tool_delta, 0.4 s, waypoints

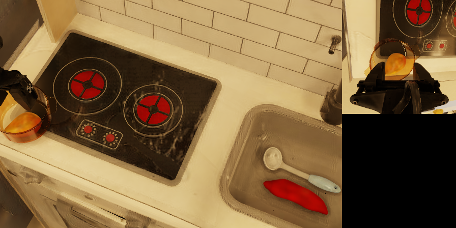R -218 559 350, 27 96 -10, 92 -28 -29, 45. Camera 632, 0 86 50, 100 0 0

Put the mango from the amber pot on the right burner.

R500495535501501500501
